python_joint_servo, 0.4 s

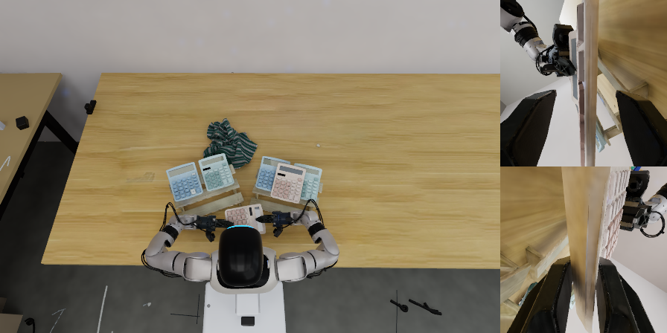R joints -19 -55 34 3 -94 -49 -43, 233 -50 100, 8 96 -27, -46 28 84, 16. L joints -22 63 -45 0 87 -44 47, 210 64 106, 4 -97 -23, 40 23 -89, 46. Camera -166 -20 1192, 51 0 -86, 0 -100 0
right.servo_j([-0.333, -0.967, 0.597, 0.059, -1.648, -0.851, -0.750])
right.gripper.move(0.016)
left.servo_j([-0.389, 1.100, -0.786, -0.006, 1.513, -0.767, 0.815])
left.gripper.move(0.046)

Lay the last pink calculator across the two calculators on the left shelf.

right.gripper.move(0.000)
left.servo_j([-0.389, 1.097, -0.788, -0.013, 1.508, -0.763, 0.814])
